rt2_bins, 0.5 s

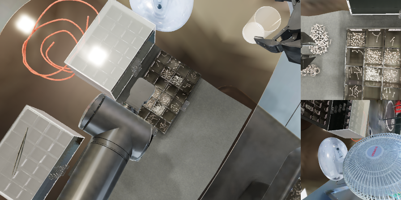R 196 -349 234, 82 10 -56, 14 -99 4, 105. L 328 49 49, 1 1 -100, -100 -2 -1, 13. Camera 234 52 976, 9 -13 -99, -84 -55 0

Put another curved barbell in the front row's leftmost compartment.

0 128 128 128 128 128 128 0 97 99 128 129 128 163 255
